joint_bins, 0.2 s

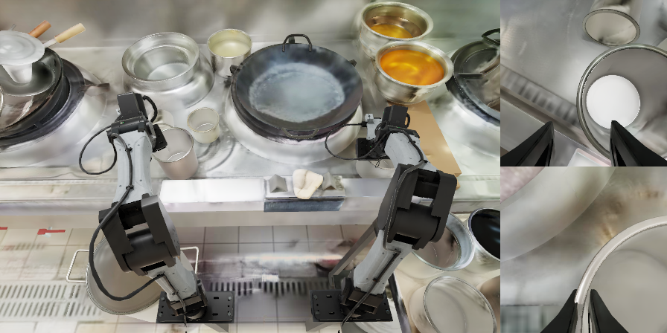R joints -17 107 80 -34 -9 -14, 444 -318 101, 49 2 -87, -1 -100 -3, 10. L joints 18 96 88 -49 -6 -10, 407 357 204, 49 26 -83, 49 -87 1, 44. Camera -111 40 859, 56 2 -83, -1 -100 -3

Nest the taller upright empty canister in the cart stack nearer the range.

128 128 130 126 127 128 0 128 128 128 128 128 128 115
